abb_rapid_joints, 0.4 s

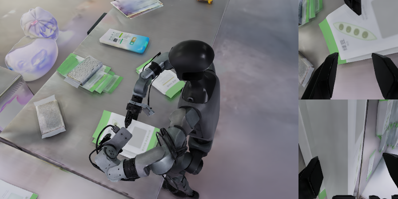R joints -85 -24 72 11 -24 -23 27, 227 154 96, -7 81 -58, -4 58 81, 80. L joints -66 109 -80 23 -57 -61 -72, 228 266 157, 28 -66 -70, -85 16 -49, 45. Camera -53 554 950, 25 -53 -81, -91 -42 0
T_ROB_R: MoveAbsJ [-85.2,-23.8,72.5,10.8,-23.6,-23.3,27.4], vmax, fine, tool0;
T_ROB_R: g_MoveTo 79.5;
T_ROB_L: MoveAbsJ [-65.5,108.7,-79.9,23.5,-57.0,-61.0,-72.3], vmax, fine, tool0;
T_ROB_L: g_MoveTo 45.3;

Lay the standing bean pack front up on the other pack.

T_ROB_R: MoveAbsJ [-81.9,-29.0,73.6,9.4,-27.1,-26.5,23.1], vmax, fine, tool0;
T_ROB_R: g_MoveTo 81.5;
T_ROB_L: g_MoveTo 45.6;
